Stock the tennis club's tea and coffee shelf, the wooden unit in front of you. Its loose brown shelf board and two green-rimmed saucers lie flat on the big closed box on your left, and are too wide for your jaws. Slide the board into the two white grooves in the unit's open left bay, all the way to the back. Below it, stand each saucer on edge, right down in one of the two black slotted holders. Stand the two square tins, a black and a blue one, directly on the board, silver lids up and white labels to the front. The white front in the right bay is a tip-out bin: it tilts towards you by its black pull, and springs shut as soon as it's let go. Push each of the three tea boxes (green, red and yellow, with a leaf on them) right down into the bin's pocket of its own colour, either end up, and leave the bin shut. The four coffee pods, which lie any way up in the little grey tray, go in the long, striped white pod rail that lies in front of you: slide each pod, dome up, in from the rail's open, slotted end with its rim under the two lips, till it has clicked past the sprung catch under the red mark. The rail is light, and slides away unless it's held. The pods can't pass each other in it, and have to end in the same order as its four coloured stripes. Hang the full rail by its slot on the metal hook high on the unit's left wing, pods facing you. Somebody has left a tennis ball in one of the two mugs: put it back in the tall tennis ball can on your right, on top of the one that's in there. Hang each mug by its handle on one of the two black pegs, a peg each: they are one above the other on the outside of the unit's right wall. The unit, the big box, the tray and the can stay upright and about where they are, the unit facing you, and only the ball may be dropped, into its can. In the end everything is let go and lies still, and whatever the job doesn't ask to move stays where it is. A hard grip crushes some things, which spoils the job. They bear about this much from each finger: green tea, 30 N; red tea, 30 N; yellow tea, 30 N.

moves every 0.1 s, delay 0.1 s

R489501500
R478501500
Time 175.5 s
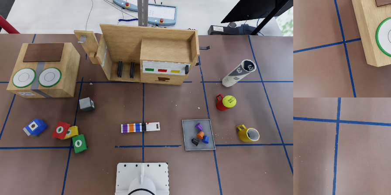C570 R703656312505600496600495507088 L292641317498600508598503483088

R452503500501501501500
R430503500
R412505500501502502500
R400505500501503502500
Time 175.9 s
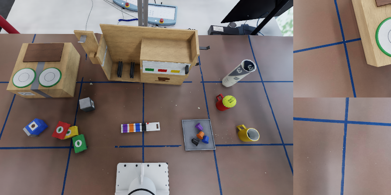C570 R694656312505600497600495507088 L292641317498600508598503483088

R393505499501503502500
R390506499502503502500
R388506499502503502500
R387505500502503502500
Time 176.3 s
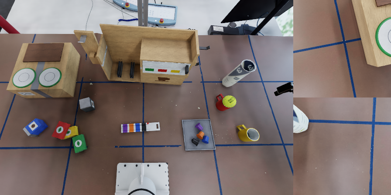C570 R666658312503600497600497504088 L292641317498600508598503483088

R387505500502503502500
R388505500502503502500
R397505499502502502500
R406504499501502502500
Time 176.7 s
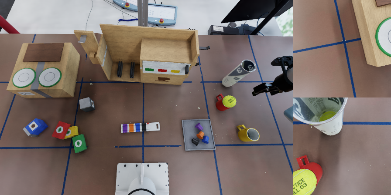C570 R639659312502600499600498501088 L292641317498600508598503483088

R426503499
R443502499
R463501499
R477501500
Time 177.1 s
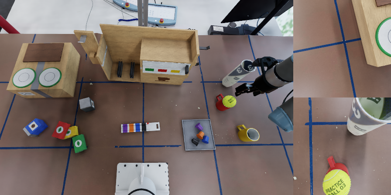C570 R622660312500600499600500500088 L292641317498600508598503483088

R487500500
R493500500
R496500500
R498500500
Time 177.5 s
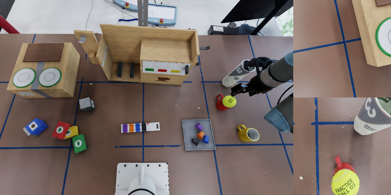C570 R619660312500600499600500500088 L292641317498600508598503483088

hold
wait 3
R500510500
R500521499
R500539498
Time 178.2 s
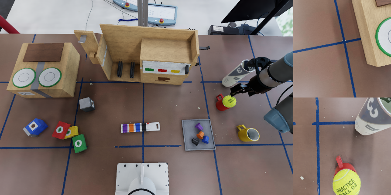C570 R619661312500600500600500500088 L292641317498600508598503483088

R501553497
R502558497
R502558497
R502550498
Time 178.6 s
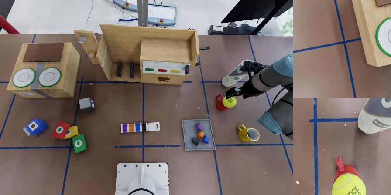C570 R618673312500600500600500500088 L292641317498600508598503483088

R502541498
R502528499500501500460
R501517499500500500460
R501509500500500500460
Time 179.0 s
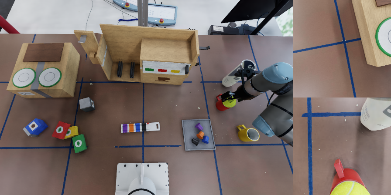C570 R619681311500600500600500500088 L292641317498600508598503483088

R501505500
R501502500500500500460
R502502500500500500460
R503499499500500500460
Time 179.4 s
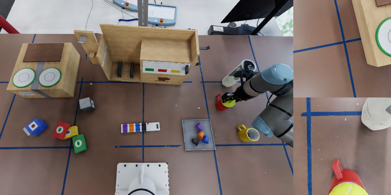C570 R619682311500600500600500500064 L292641317498600508598503483088

R503499499500500500460
R503499499
R502499499
R502499499
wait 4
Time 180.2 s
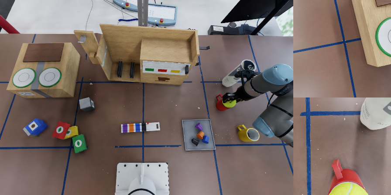C570 R619682311500600500600500500064 L292641317498600508598503483088

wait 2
R500489501
R500477501
R506452508
R512431515
R523418527
R531411537
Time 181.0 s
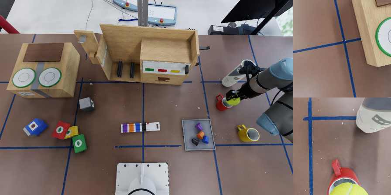C570 R621670313500600500600500500064 L292641317498600508598503483088

R537409545
R540409550
R535423556
R528438561
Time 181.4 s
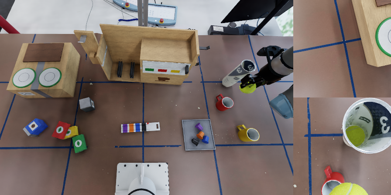C570 R630649324500600500600500500064 L292641317498600508598503483088

R519459554
R512475547
R506486532
R503493520
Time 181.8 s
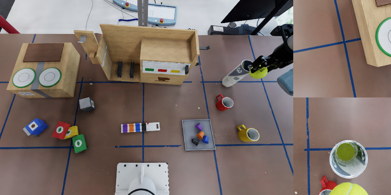C570 R635639337500600500600500500064 L292641317498600508598503483088

R501496511
R500498506
R500499503
R499500502
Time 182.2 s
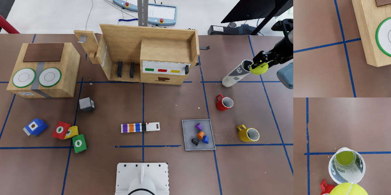C570 R635639339500600500600500500064 L292641317498600508598503483088

hold
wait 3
R500503506
R500506514
R501511525
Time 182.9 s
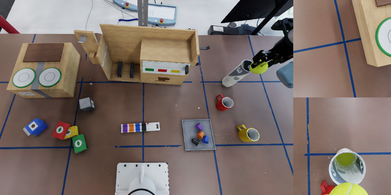C570 R635639341500600500600500500064 L292641317498600508598503483088

R501515534
R501521530
R501526524
R501525515
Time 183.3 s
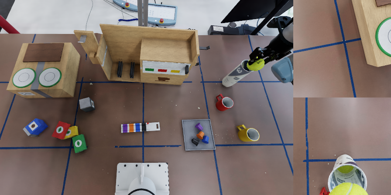C570 R635643348500600500600500500064 L292641317498600508598503483088

R500524508
R500517504500500500514
R500511502500500500514
R500506501500500500514
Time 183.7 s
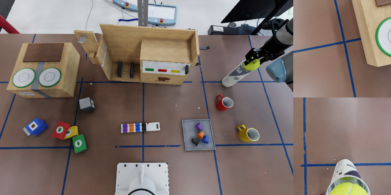C570 R635648350500600500600500500064 L292641317498600508598503483088

R501504500500500500514
R501502499500500500510
R501502499
hold
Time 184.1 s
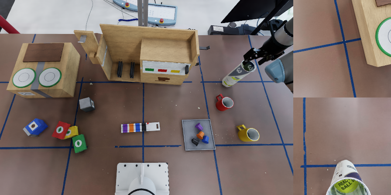C570 R635648350500600500600500500078 L292641317498600508598503483088

hold
hold
hold
hold
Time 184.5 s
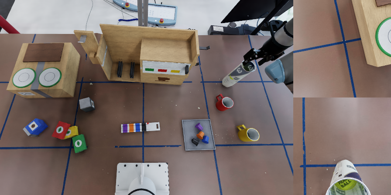C570 R635649350500600500600500500078 L292641317498600508598503483088

R500489500
R500479500
R493471487498491499510
R485465474497481498510
R475484457495469497510
R469503445493460497509
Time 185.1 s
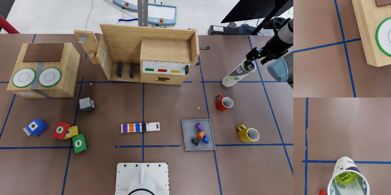C570 R634643347501600499600499506083 L292641317498600508598503483088

R466529436492455496500
R464546432491452496500
R465559433491453496500
R466567435492455496500
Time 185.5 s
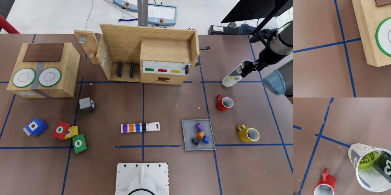C570 R625650331506600492589498545088 L292641317498600508598503483088

R471566444493460497500
R475563452494466498500
R481550464495474498500
R485539473497481499500
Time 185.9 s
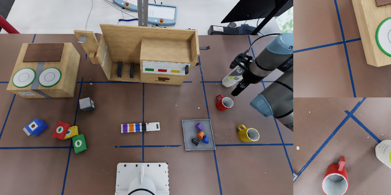C570 R619664319511599490572499569088 L292641317498600508598503483088

R491525483498488499500
R495515490499493500500
R497508495499496500500
R499504498
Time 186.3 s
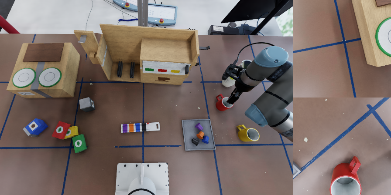C570 R616671313513599489563500578088 L292641317498600508598503483088

R499502499
hold
hold
hold
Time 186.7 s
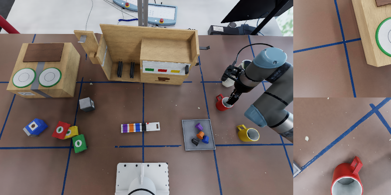C570 R616672313514598489562500578088 L292641317498600508598503483088

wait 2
R501510499
R503521498
R505535496
R508546494
R509551493
R509552493
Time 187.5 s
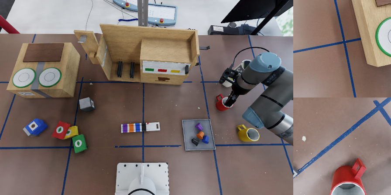C570 R617681312513598489562501578088 L292641317498600508598503483088

R508546494
R507539495
R506527496500500500460
R504517498500500500460
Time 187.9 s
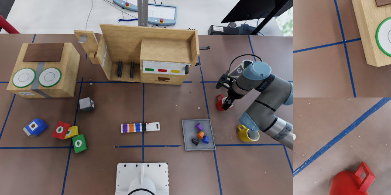C570 R619691311513598489562501578088 L292641317498600508598503483088

R503509499500500500460
R502504499
R502502499500500500460
R502500499500500500460
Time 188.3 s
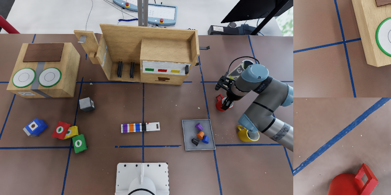C570 R619693311513599489562501579068 L292641317498600508598503483088

R503498498500500500460
R503498498500500500460
R502498499
R502498499
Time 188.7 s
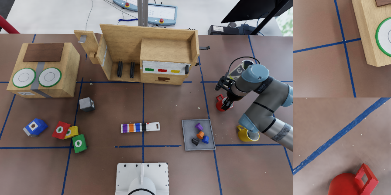C570 R619693310513599489562501579068 L292641317498600508598503483088

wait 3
R500489502502501499490
R498480503504501499490
R489470514515501497490
R481463523526501496490
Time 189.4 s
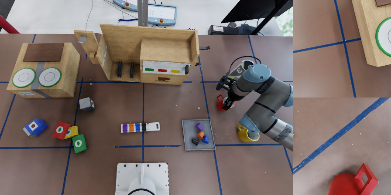C570 R619690311514599491562499578068 L292641317498600508598503483088

R472463533537500494490
R465466539545500493490
R461468544550500493490
R458470546552500493490
